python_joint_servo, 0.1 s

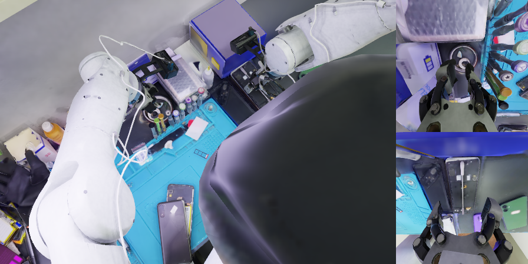R joints -130 48 97 -111 54 22 17, 377 -342 60, 20 -1 -98, -5 -100 0, 96. L joints -13 -104 59 -39 -13 -47 -19, 515 -62 76, 0 -35 -94, -100 6 -2, 19. Camera 159 64 906, 24 -19 -95, -63 -78 0
right.servo_j([-2.274, 0.842, 1.687, -1.937, 0.941, 0.382, 0.292])
right.gripper.move(0.096)
left.servo_j([-0.221, -1.808, 1.026, -0.675, -0.230, -0.827, -0.330])
left.gripper.move(0.019)

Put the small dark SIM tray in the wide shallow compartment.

left.servo_j([-0.391, -1.743, 0.983, -0.870, -0.078, -0.863, -0.267])
left.gripper.move(0.021)
